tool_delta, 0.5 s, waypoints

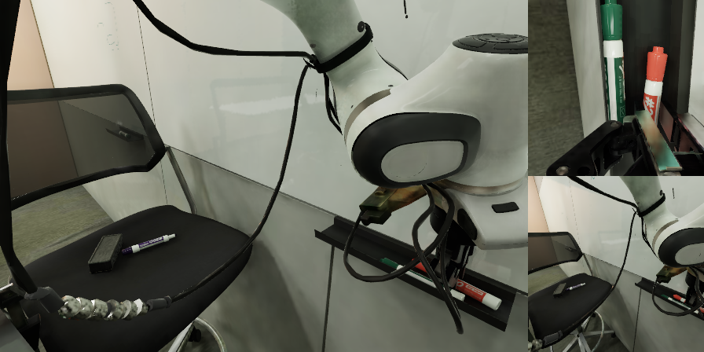R 290 308 346, 26 94 22, 72 -34 61, 21. Camera 310, 0 37 93, 100 1 0

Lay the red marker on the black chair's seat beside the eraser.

R497498508500500500501
